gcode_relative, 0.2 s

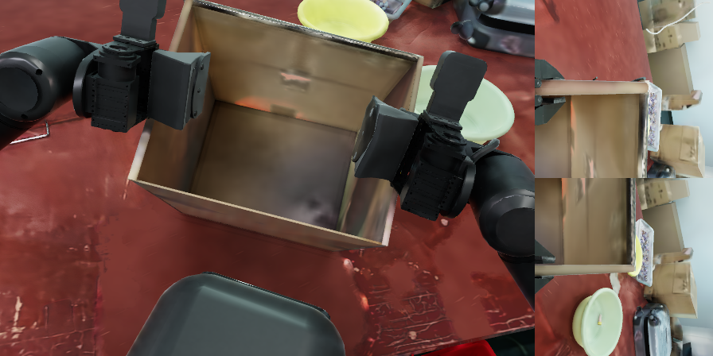R 552 -131 468, 91 7 -40, 4 -100 -8, 6. L 533 247 482, 91 8 -41, 6 -100 -5, 12. Camera -14 -24 910, 64 11 -76, 27 -96 9

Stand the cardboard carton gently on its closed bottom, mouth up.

T1 G91 G1 X1.3 Y0.1 Z0.5 A0.1 B0.2 C0.1 S0.0
T2 G91 G1 X1.2 Y-0.2 Z0.5 A0.0 B0.0 C0.0 S0.0
